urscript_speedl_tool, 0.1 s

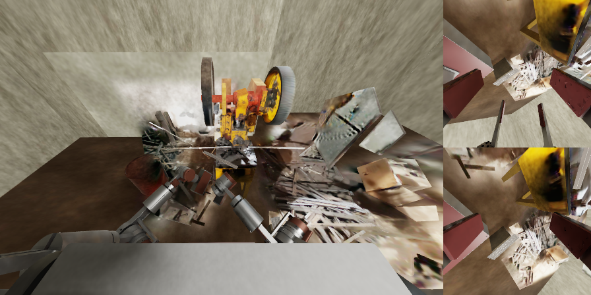R 35 814 423, 20 88 42, 48 -47 75, 84. L -69 820 466, 55 83 14, 42 -41 81, 84. Base. Camera 886, 0 68 74, 100 0 0

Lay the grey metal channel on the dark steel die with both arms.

speedl(in_tool([0.000, 0.000, 0.000, 0.00, 0.00, 0.00]), a=5) # right
rq_move(0) # right
speedl(in_tool([0.000, 0.000, 0.000, 0.00, 0.00, 0.00]), a=5) # left
rq_move(0) # left
set_base([0.045, 0.017, 0.00])
